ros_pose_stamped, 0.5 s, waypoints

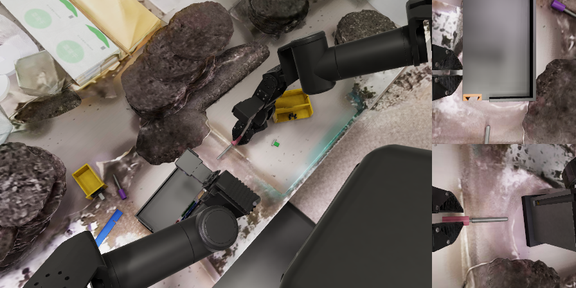R 350 -205 45, -1 48 -88, 100 -1 -1, 14. L 289 -23 89, 25 2 -97, 9 -100 0, 8. Camera 178 68 946, 22 -23 -95, -72 -69 0
right_pose: {position: {x: 0.3505, y: -0.2050, z: 0.0453}, orientation: {x: -0.688, y: -0.682, z: -0.173, w: 0.179}}
right_gripper: {position: 0.0139}
left_pose: {position: {x: 0.2887, y: -0.0229, z: 0.0891}, orientation: {x: -0.991, y: -0.047, z: -0.128, w: 0.006}}
left_gripper: {position: 0.0081}

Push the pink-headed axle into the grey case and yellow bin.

right_pose: {position: {x: 0.3314, y: -0.1577, z: 0.0466}, orientation: {x: -0.653, y: -0.714, z: -0.167, w: 0.189}}
right_gripper: {position: 0.0000}
left_pose: {position: {x: 0.2884, y: -0.0229, z: 0.0890}, orientation: {x: -0.991, y: -0.047, z: -0.128, w: 0.005}}
left_gripper: {position: 0.0000}
